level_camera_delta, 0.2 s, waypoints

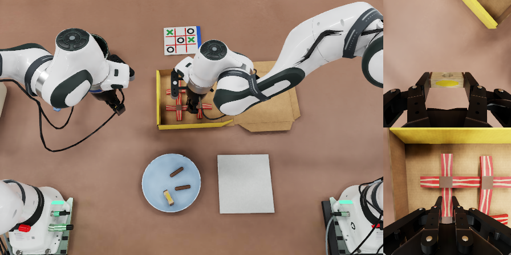R -22 1009 479, -21 98 -1, -4 0 100, 19. L -264 877 416, 0 100 1, 71 0 -71, 52. Camera 1032, -1 93 36, 100 1 0

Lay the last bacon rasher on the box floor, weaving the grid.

R504500497500499500481 L500500500500500500460
